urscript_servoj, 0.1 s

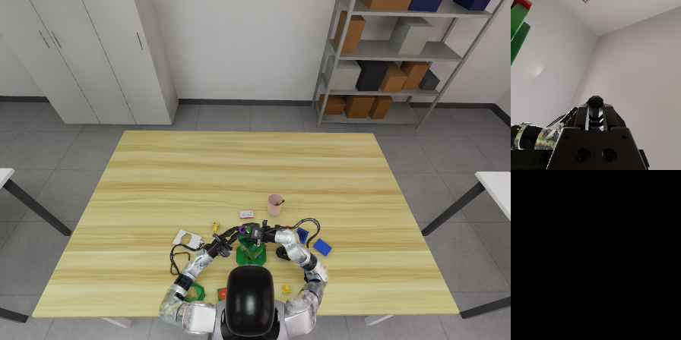R joints -53 -37 15 -34 21 55 51, 285 23 291, 34 87 -36, -86 14 -49, 29. L joints -18 44 -25 -2 -1 -42 -3, 297 50 265, 50 -76 41, 35 61 71, 15. Camera -130 5 1116, 65 -2 -76, 0 -100 3
servoj([-0.9248, -0.6540, 0.2675, -0.5964, 0.3692, 0.9639, 0.8954]) # right
rq_move(168) # right
servoj([-0.3221, 0.7721, -0.4294, -0.0282, -0.0156, -0.7283, -0.0480]) # left
rq_move(209) # left

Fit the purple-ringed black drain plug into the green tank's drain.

servoj([-0.9275, -0.6520, 0.2655, -0.5949, 0.3712, 0.9710, 0.8995]) # right
rq_move(255) # right
servoj([-0.3276, 0.7685, -0.4312, -0.0229, -0.0175, -0.7485, -0.0558]) # left
rq_move(255) # left
